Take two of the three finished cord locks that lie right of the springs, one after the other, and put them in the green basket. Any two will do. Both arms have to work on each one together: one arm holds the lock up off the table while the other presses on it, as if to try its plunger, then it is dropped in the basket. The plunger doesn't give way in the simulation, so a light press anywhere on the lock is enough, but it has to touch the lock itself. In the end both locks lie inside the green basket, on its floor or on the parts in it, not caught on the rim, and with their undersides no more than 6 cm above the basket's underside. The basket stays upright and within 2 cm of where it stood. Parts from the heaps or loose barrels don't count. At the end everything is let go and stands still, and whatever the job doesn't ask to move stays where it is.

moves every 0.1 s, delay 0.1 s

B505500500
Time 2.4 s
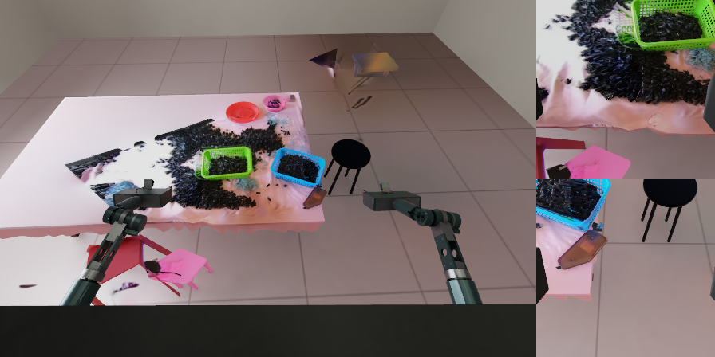C554 R606694374500570572600497502080e612646236 L398691375498568574600502501080e396646235 E500554

L499496503 B510501497
L499496503 B515501495
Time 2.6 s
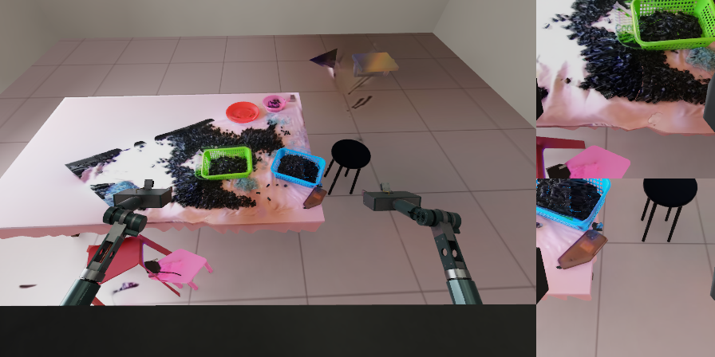C554 R606694374500570572600497502080e612646236 L398691374498568573600502501080e396646235 E500554

L499497502 B518501493
B519501493
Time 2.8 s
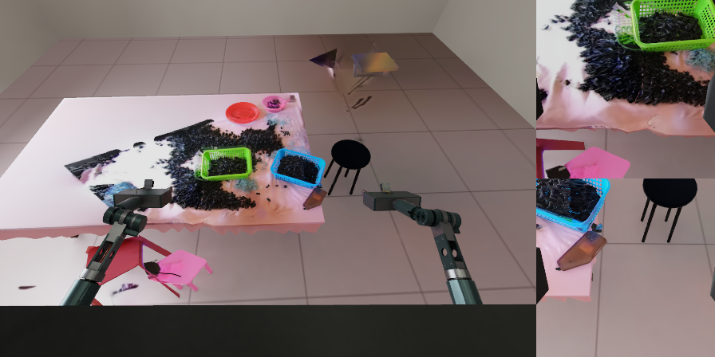C554 R606694374500570572600497502080e612646236 L398691374498568573600502501080e396646235 E500554

B519501493
B519501493
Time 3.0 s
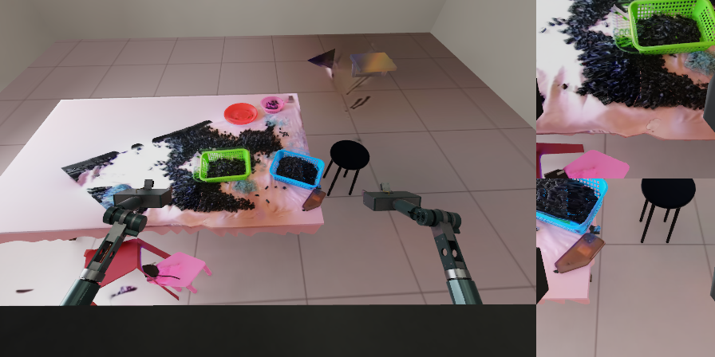C554 R606694374500570572600497502080e612646236 L398691374498568573600502501080e396646235 E500554

B519501493
B519501493
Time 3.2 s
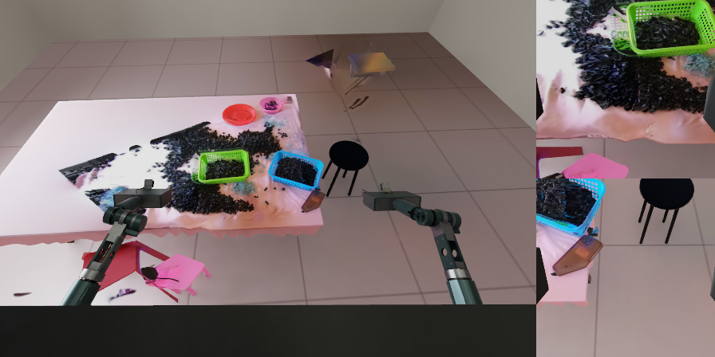C554 R606694374500570572600497502080e612646236 L398691374498568573600502501080e396646235 E500554

B519501492
B519501492
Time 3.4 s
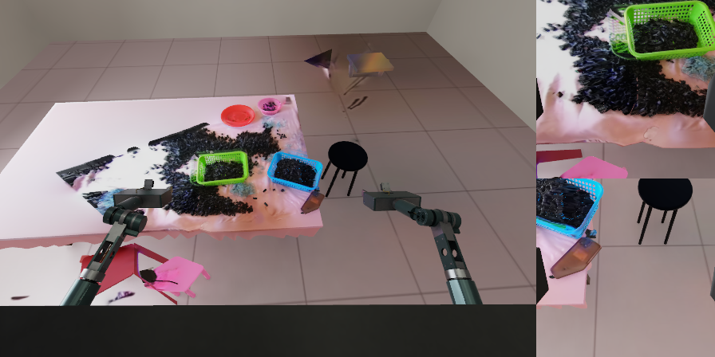C554 R606694374500570572600497502080e612646236 L398691374498568573600502501080e396646235 E500554

B519502492
B519502493
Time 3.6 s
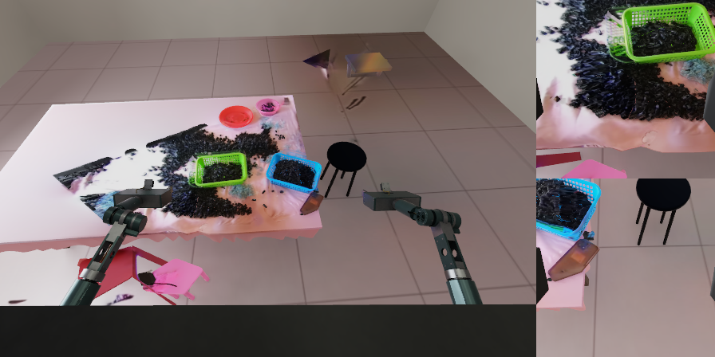C554 R606694374500570572600497502080e612646236 L398691374498568573600502501080e396646235 E500554

B519502493
B519501493
